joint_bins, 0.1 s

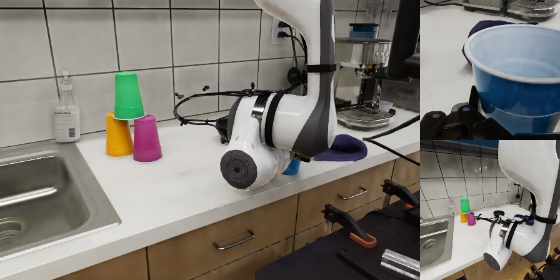R joints 26 36 4 -141 -89 101 -7, 429 -30 67, 47 -86 -22, -87 -49 2, 75. Camera -131 572 385, 79 -50 -35, -54 -84 0

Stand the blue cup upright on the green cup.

129 121 129 130 131 127 119 220
